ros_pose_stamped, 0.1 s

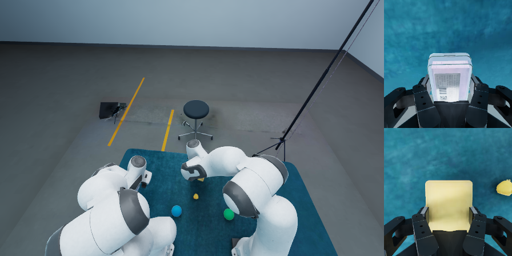R 408 40 88, -4 -11 -99, -96 29 0, 54. L 288 444 135, 3 35 -94, -100 8 0, 54. Camera -103 57 1121, 67 3 -74, 6 -100 0
right_pose: {position: {x: 0.4084, y: 0.0403, z: 0.0880}, orientation: {x: 0.594, y: -0.802, z: 0.033, w: 0.049}}
right_gripper: {position: 0.0544}
left_pose: {position: {x: 0.2877, y: 0.4441, z: 0.1353}, orientation: {x: -0.666, y: 0.724, z: 0.121, w: 0.129}}
left_gripper: {position: 0.0544}

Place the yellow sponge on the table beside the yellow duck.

right_pose: {position: {x: 0.4085, y: 0.0391, z: 0.0898}, orientation: {x: 0.593, y: -0.803, z: 0.035, w: 0.051}}
right_gripper: {position: 0.0140}
left_pose: {position: {x: 0.2878, y: 0.4440, z: 0.1352}, orientation: {x: -0.666, y: 0.725, z: 0.121, w: 0.129}}
left_gripper: {position: 0.0143}
